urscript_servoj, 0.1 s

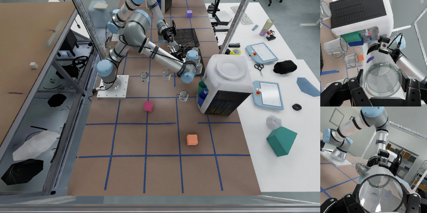R joints 76 -51 79 -29 -35 150, 536 -145 233, -34 94 0, 82 30 50, 73. L joints -103 -135 -109 64 33 -78, 524 -114 236, 35 -94 0, -20 -7 98, 66. Camera 432 -1123 1004, -2 48 -88, 100 0 -2
servoj([1.3186, -0.8930, 1.3753, -0.4978, -0.6174, 2.6189]) # right
rq_move(42) # right
servoj([-1.7960, -2.3526, -1.8964, 1.1132, 0.5746, -1.3562]) # left
rq_move(63) # left

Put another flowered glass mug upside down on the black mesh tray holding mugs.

servoj([1.3027, -0.8825, 1.3565, -0.4892, -0.6336, 2.6184]) # right
rq_move(1) # right
servoj([-1.7761, -2.3436, -1.9217, 1.1300, 0.5546, -1.3568]) # left
rq_move(179) # left
